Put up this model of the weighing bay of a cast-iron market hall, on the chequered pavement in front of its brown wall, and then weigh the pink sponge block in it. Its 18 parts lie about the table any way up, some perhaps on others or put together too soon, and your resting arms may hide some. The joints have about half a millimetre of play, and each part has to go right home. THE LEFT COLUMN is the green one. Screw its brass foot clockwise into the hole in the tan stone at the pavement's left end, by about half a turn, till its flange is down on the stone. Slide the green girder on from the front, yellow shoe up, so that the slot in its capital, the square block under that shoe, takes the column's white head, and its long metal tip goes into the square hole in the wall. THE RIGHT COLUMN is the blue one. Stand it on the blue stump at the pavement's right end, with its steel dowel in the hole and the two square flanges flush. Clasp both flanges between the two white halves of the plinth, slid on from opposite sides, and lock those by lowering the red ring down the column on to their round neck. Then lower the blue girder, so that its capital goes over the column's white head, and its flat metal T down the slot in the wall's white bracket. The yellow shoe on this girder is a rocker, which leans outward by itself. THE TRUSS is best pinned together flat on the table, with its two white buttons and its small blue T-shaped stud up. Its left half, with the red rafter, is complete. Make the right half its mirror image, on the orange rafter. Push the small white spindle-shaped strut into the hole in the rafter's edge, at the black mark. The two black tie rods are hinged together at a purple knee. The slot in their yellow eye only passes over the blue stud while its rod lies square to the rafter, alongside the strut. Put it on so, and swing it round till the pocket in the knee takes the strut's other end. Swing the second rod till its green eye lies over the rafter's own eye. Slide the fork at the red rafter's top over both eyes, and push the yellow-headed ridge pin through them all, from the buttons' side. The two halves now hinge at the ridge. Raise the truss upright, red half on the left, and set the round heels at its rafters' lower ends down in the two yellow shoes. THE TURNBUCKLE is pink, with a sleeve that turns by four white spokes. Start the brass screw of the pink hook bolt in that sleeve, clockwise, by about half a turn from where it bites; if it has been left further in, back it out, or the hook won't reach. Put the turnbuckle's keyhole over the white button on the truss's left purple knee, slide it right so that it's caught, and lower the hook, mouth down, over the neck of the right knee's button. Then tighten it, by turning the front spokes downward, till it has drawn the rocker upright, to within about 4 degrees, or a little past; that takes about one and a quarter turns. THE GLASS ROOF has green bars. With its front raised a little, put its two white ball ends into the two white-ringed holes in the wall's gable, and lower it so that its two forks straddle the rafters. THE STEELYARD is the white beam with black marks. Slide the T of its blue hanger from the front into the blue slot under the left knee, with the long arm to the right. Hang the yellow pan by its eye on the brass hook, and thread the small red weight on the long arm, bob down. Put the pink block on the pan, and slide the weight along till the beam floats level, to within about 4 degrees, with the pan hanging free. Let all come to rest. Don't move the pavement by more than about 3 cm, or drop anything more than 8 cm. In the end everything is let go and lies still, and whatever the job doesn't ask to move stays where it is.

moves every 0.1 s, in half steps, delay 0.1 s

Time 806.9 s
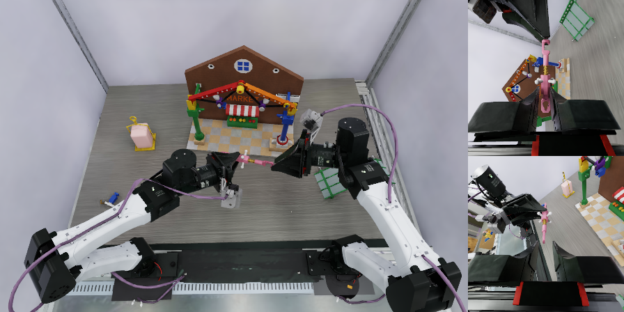C560 R522672345405519525531548582030 L500674352588524540497589454020

R513498487
R510498491
R506496492
R504496494
R504494494
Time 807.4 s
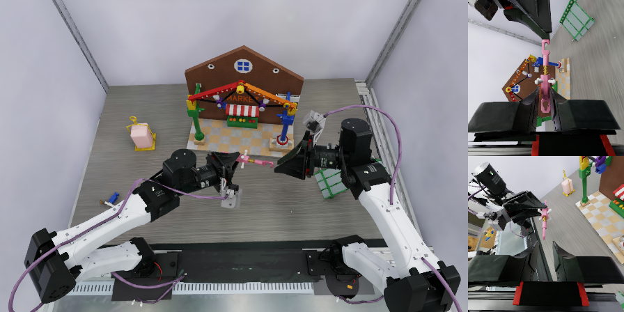C560 R524672344405519524531548582030 L500674352588524540497589454020

R504494494
R504494494
R504494494
R505494496
R503494497
R501492497
R501492497
